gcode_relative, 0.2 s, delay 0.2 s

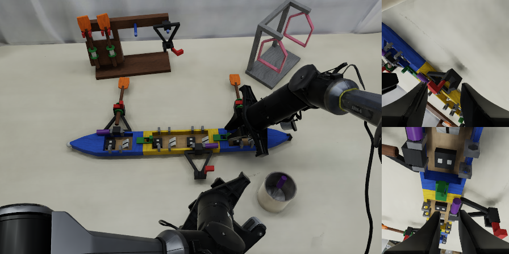R 352 -109 88, 6 54 -84, -98 -13 -15, 20. L 207 -54 92, 67 -7 -74, -48 72 -50, 39. Camera -12 7 713, 52 -2 -85, -2 -100 2

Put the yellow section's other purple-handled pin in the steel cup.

T1 G91 G1 X-1.1 Y0.9 Z-1.3 A0.0 B0.7 C-0.6 S18.9
T2 G91 G1 X3.7 Y8.5 Z-6.3 A6.1 B-0.5 C-4.8 S40.0
